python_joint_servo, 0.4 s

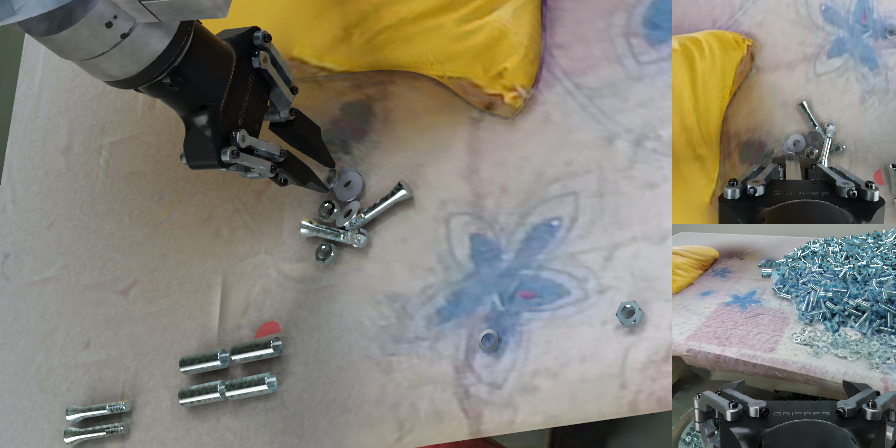R joints -112 77 72 135 20 -33 -39, 297 -330 111, 78 23 -58, 26 -96 -3, 103. L joints 133 70 -56 -66 -52 5 49, 577 243 16, 0 0 -100, -98 22 0, 17. Camera 109 -233 710, 46 49 -74, 4 -84 -54
right.servo_j([-1.957, 1.337, 1.264, 2.359, 0.350, -0.580, -0.682])
right.gripper.move(0.103)
left.servo_j([2.326, 1.217, -0.977, -1.144, -0.907, 0.079, 0.850])
left.gripper.move(0.017)

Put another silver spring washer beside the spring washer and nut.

left.servo_j([2.337, 1.222, -0.978, -1.133, -0.904, 0.072, 0.849])
left.gripper.move(0.008)
